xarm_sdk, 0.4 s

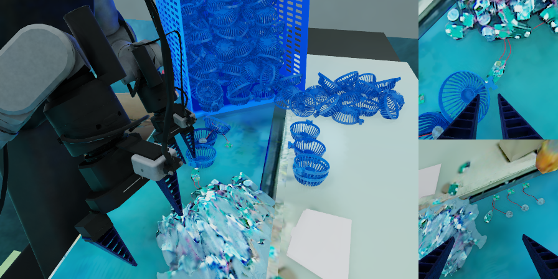R 366 -297 198, 52 -13 -85, -35 -94 -7, 103. L 292 107 34, 49 -17 -86, -61 -77 -19, 30. Camera 523 -622 599, -19 81 -55, 97 23 0
right.set_servo_cartesian([366.5, -297.1, 198.5, -175.4, -31.9, -22.7])
right.set_gripper_position(850)
left.set_servo_cartesian([291.7, 106.8, 34.0, -167.7, -28.9, -44.1])
left.set_gripper_position(245)

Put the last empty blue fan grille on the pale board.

right.set_servo_cartesian([366.6, -297.1, 198.4, -175.4, -31.9, -22.7])
left.set_servo_cartesian([295.5, 105.7, 31.1, -167.3, -29.1, -44.2])
left.set_gripper_position(0)
